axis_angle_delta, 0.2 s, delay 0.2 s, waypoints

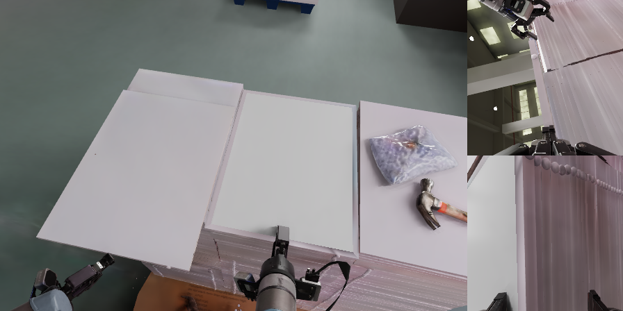R 402 -54 -10, 77 1 -64, -64 0 -77, 88. L 256 339 42, 84 -54 3, 15 18 -97, 0. Camera 132 10 768, 55 12 -83, 21 -98 0

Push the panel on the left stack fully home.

right position: -1.0 0.0 -0.2; rotation: -0.99 -0.02 0.15 0.3; gripper: 8.7
left position: 6.1 0.3 0.0; rotation: 0.45 0.81 0.37 1.1; gripper: 0.0
